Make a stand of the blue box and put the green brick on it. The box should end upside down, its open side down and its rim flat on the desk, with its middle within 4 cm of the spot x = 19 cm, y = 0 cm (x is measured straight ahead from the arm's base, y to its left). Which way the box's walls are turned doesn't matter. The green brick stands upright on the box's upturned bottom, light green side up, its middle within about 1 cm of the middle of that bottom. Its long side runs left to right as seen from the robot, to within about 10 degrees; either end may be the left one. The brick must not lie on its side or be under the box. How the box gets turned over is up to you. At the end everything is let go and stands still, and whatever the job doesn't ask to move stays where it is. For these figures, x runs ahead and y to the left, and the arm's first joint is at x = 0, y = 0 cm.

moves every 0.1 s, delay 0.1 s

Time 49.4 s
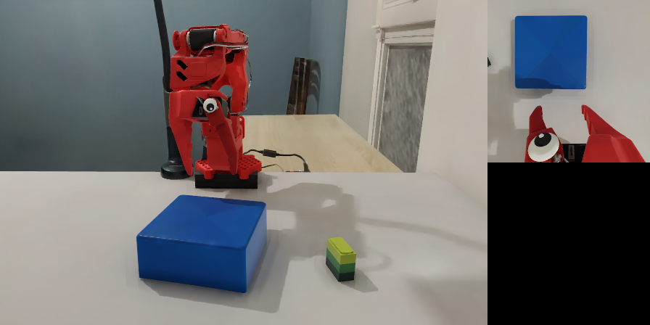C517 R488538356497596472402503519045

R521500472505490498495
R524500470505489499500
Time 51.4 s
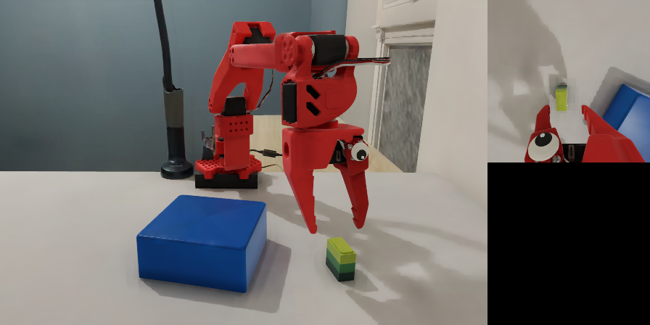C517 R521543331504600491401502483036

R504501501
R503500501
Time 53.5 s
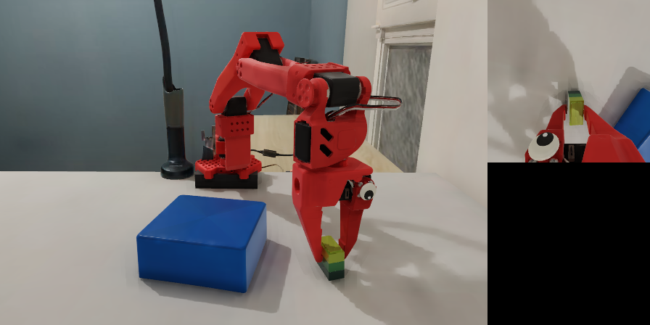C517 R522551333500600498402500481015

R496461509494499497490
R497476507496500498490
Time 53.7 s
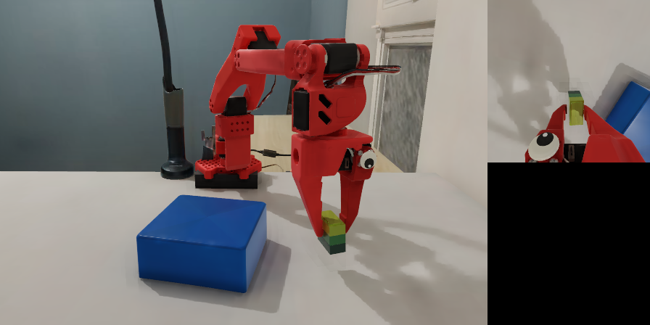C517 R522541334503600494402502481015

R499493502
hold
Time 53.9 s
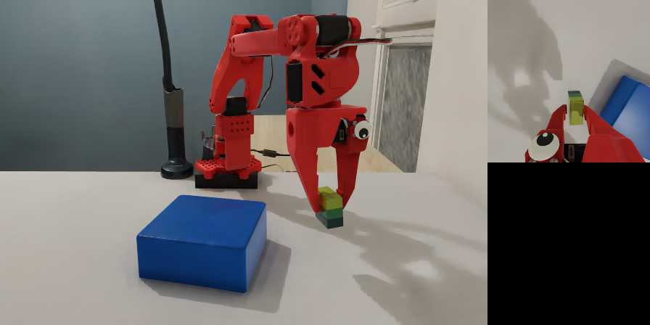C517 R522539335504600492402502481015

hold
hold
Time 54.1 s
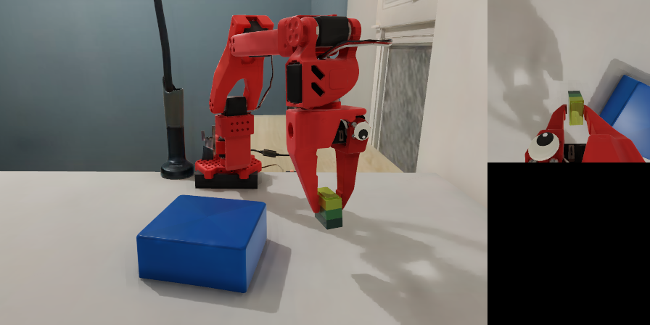C517 R522539335503600493402502481015

hold
R494497500501508500490
R489494498500516499490
R486493497500520499490
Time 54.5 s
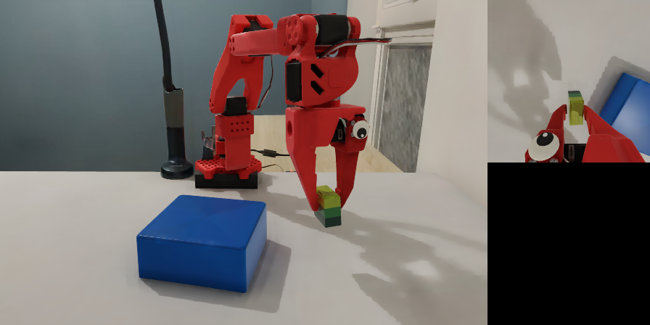C517 R521539335503600493401502487015

R484494497500521499490
R483496497500521499490
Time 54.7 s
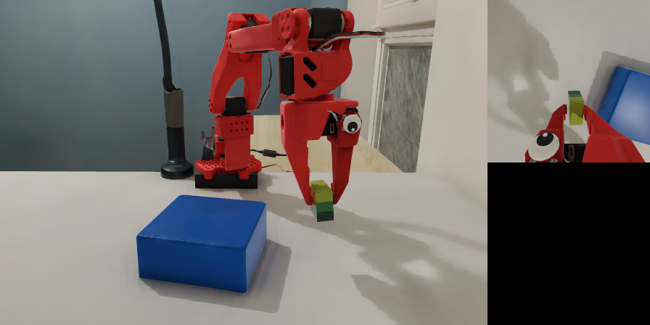C517 R519538335503600492400503500015

R483496497500521499490
R483497497501522499490
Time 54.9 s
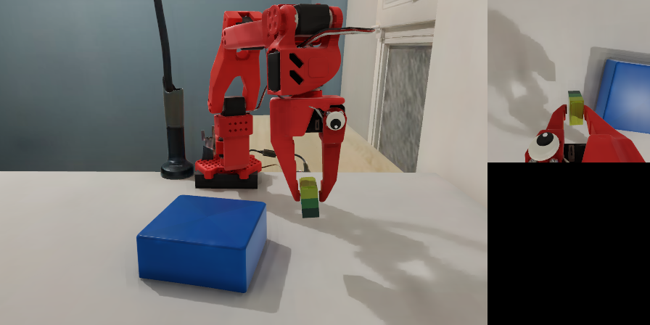C517 R517537335503600493401504514015

R484498497501522499490
R484499497501521499490
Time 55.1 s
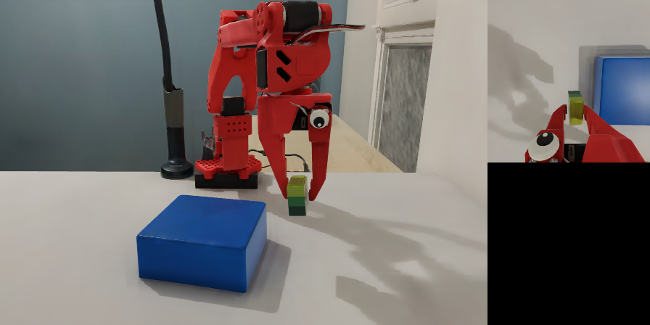C517 R513536334502600493405505532015

R483499498501521499490
R483499499501521499490
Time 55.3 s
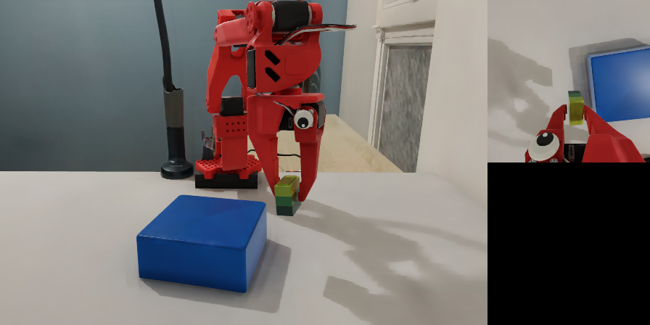C517 R511536334502600494409505541015

R483498499501521499490
R483499499501521499490
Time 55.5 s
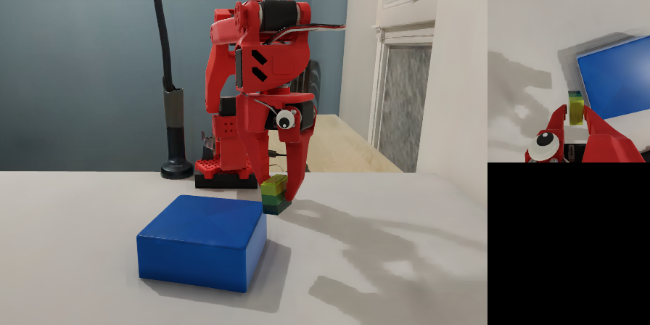C517 R509536334502600494416504554015

R483499500501522499490
R484500500501522499490
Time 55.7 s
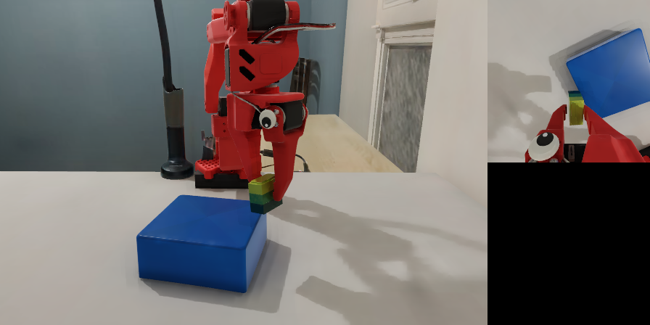C517 R506536334501600495424504565015

R484499500501522499490
R483500501501521499490
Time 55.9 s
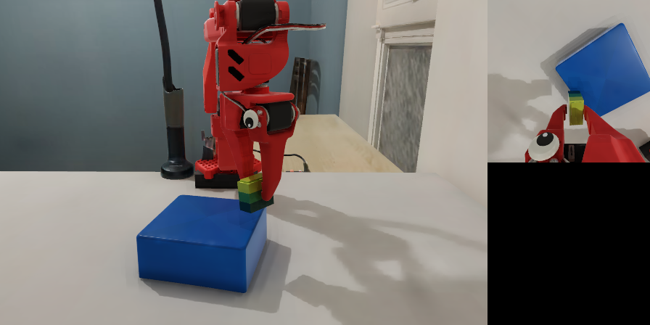C517 R503536335501600496435504576015

R483500501501521500490
R483499502501522500490
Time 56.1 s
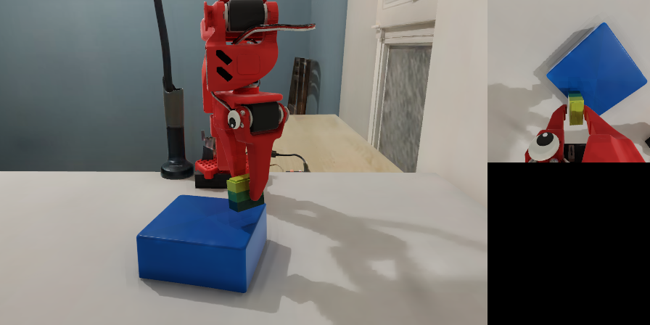C517 R500536335501600498449502586015

R484500502501521500490
R484500502501521500490
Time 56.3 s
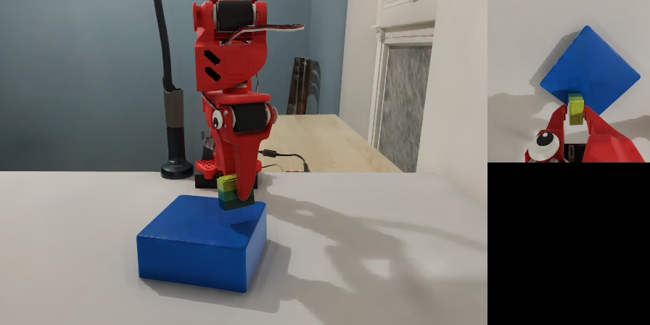C517 R498536335501600498459502591015

R484500503501522500490
R485501503501521500490
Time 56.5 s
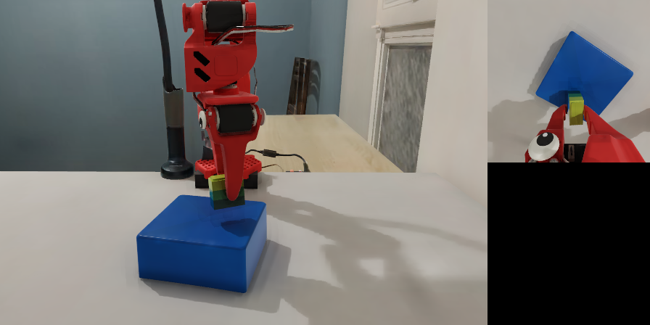C517 R496536336501600499472501596015

R486503503501518500490
R489502502500513500490
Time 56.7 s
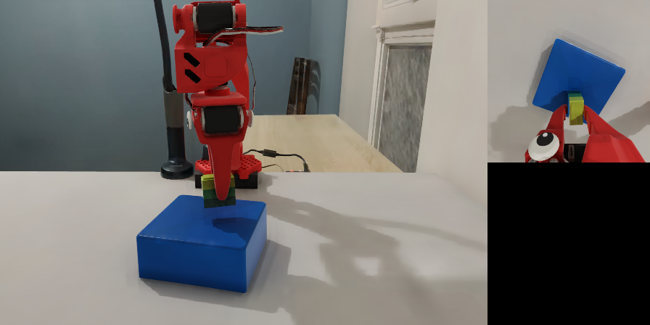C517 R493537337501600501485499599015

R492503500499510500490
R493505500499508500490
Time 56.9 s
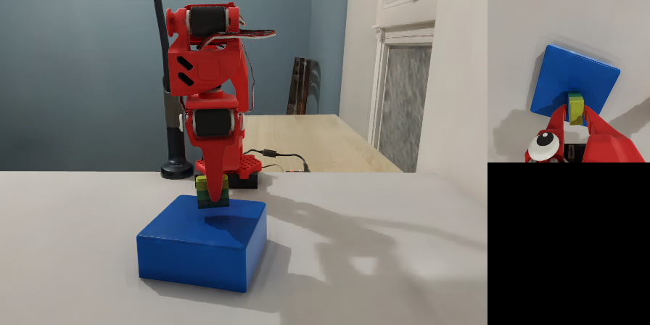C517 R492538338501600502492498600015

R493506500499508500490
R493506500500508500490
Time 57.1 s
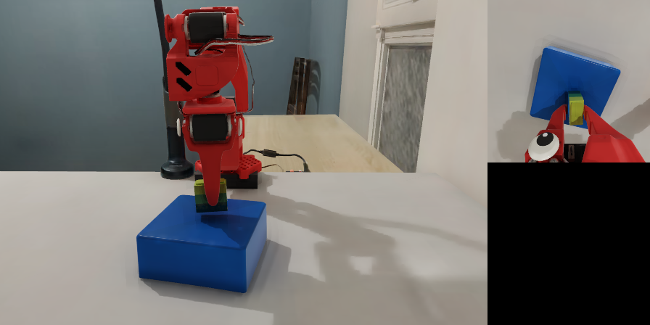C517 R491539338501600502496498600015

R494505500500507500490
R495503500500505500490
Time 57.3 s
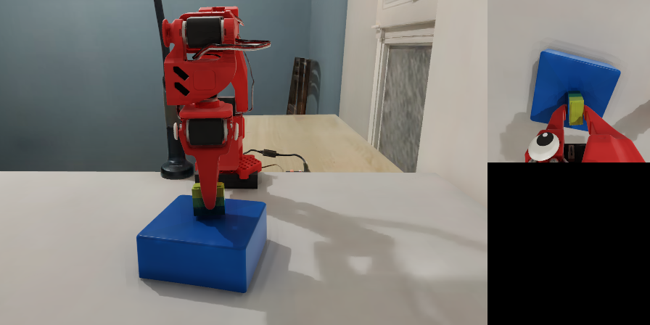C517 R491540338501600501500499600015

R495501500
R496500500
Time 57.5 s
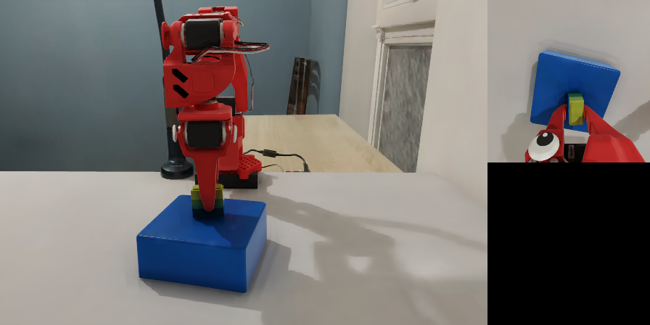C517 R491540338501600501501499600015

R496500500
R496500499
R496500499
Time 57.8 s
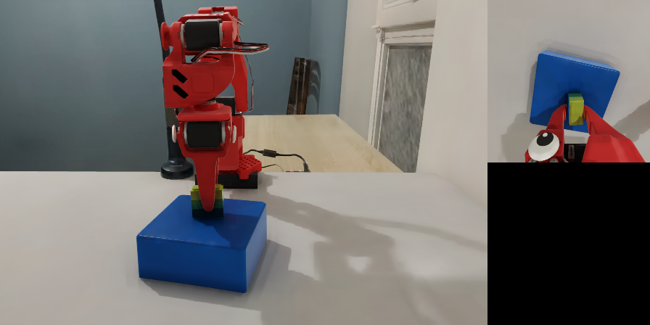C517 R490540338501600502502498600015

R498500499
hold
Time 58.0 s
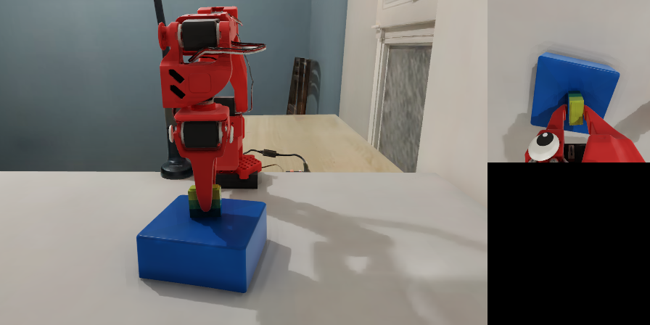C517 R490540338501600501502499600015

hold
hold
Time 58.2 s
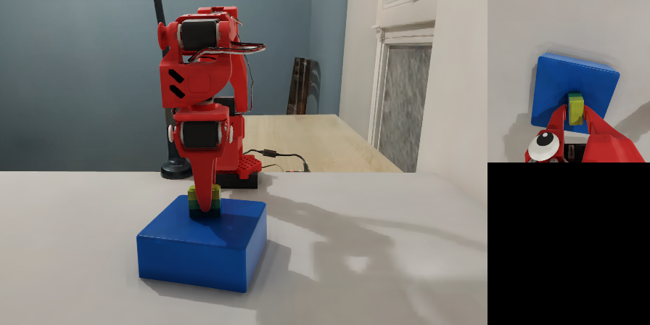C517 R490540338501600501503499600015

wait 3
R500500500500500500516
R500500500500500500516
R500500500500500500513
